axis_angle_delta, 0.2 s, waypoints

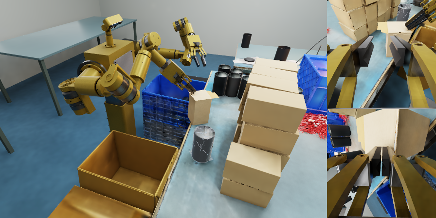R 515 -98 196, 59 39 -71, -59 -38 -71, 2. L 514 112 272, 48 -72 -50, -84 -55 0, 29. Camera 695 -1071 736, -28 78 -56, 94 34 0

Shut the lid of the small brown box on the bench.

right position: -0.1 -0.1 -0.7; rotation: -0.17 0.95 -0.28 0.4; gripper: 0.4
left position: 0.0 0.0 0.0; rotation: -0.49 0.59 0.64 0.1; gripper: 2.9
